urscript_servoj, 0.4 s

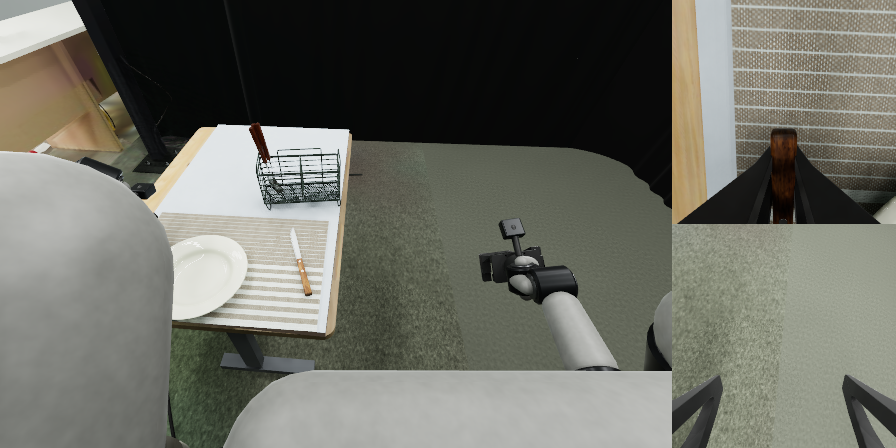R joints 15 24 9 -108 5 40 -8, 536 -357 -51, 73 -13 -67, 1 -98 20, 89. L joints -33 42 -11 -56 13 57 -39, 533 509 20, 26 0 -97, -4 -100 -1, 12. Torso joints 510. Base. Camera 63 61 568, 70 1 -72, 0 -100 0
servoj([0.2565, 0.4250, 0.1658, -1.8763, 0.0815, 0.7053, -0.1316]) # right
rq_move(3) # right
servoj([-0.5698, 0.7392, -0.2004, -0.9754, 0.2223, 0.9979, -0.6820]) # left
rq_move(220) # left
set_torso([0.510])
set_base([0.000, 0.000, 0.0000])

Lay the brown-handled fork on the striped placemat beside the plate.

servoj([-0.5747, 0.7206, -0.1936, -0.9583, 0.2102, 0.9779, -0.6919]) # left
rq_move(240) # left
